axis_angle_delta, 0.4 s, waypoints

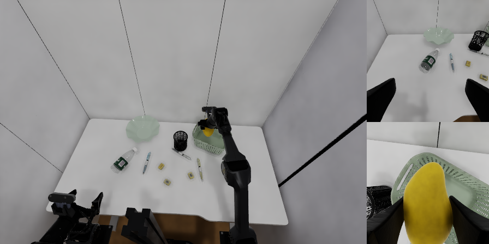R 544 -188 155, 36 12 -93, 17 -98 -7, 60. L 109 298 252, 87 -4 -48, -4 -100 1, 100. Camera -83 -67 965, 63 2 -78, 5 -100 2

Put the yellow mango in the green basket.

right position: 0.8 -0.2 -6.0; rotation: -0.14 0.96 -0.26 4.7; gripper: 5.3
left position: 0.0 0.0 0.0
